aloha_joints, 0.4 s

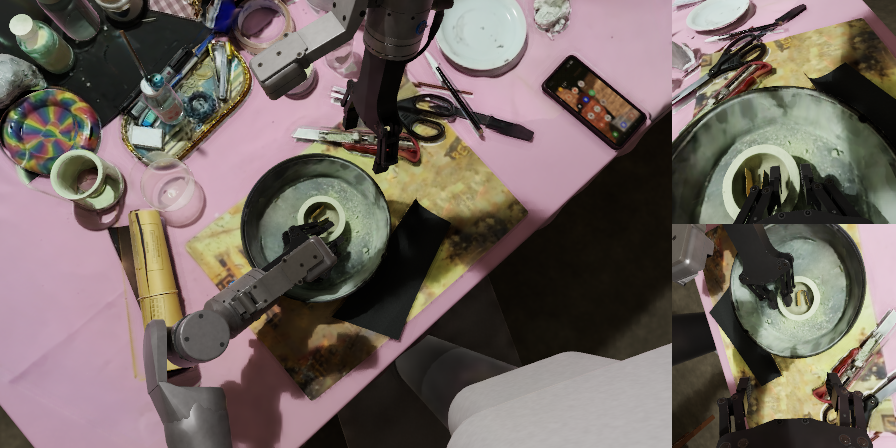R joints 90 5 -108 -62 48 42 72, 370 67 200, -38 24 -89, 92 15 -36, 72. L joints 24 31 3 -101 4 -6 -55, 295 134 43, 33 -79 -52, -94 -30 -14, 19. Camera 202 167 771, 15 -6 -99, -32 -95 1
[0.424, 0.549, 0.061, -1.754, 0.065, -0.111, -0.956, 0.27, 1.572, 0.088, -1.885, -1.084, 0.832, 0.726, 1.262, 0.99]

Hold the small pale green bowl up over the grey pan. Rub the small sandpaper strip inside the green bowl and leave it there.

[0.466, 0.578, 0.012, -1.854, 0.030, -0.047, -0.979, 0.83, 1.576, 0.085, -1.884, -1.084, 0.839, 0.720, 1.269, 1.00]
